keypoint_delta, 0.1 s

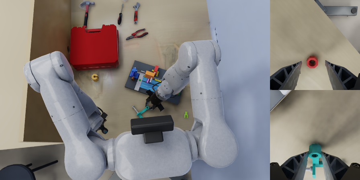R 79 1038 213, -43 84 -32, 58 -1 -82, 20. L -203 1023 104, 0 100 0, -61 0 -79, 41. Camera 1057, 0 95 30, 100 0 0

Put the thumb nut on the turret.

R499501501511499485488500518 L500503501498501496504501503
